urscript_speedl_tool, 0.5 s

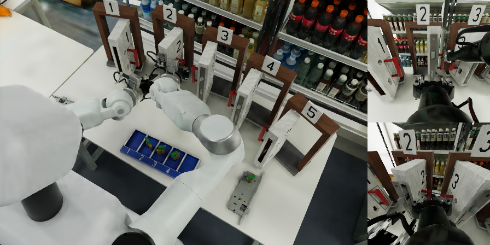R -5 1014 881, 21 50 84, 97 0 -24, 16. L -96 1062 846, 47 46 75, 85 0 -53, 56. Camera 1179, 0 86 51, 100 0 0

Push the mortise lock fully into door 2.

speedl(in_tool([0.000, 0.000, 0.000, 0.00, 0.00, 0.00]), a=5) # right
rq_move(226) # right
speedl(in_tool([0.040, 0.001, 0.069, -0.01, 0.41, -0.01]), a=5) # left
rq_move(94) # left
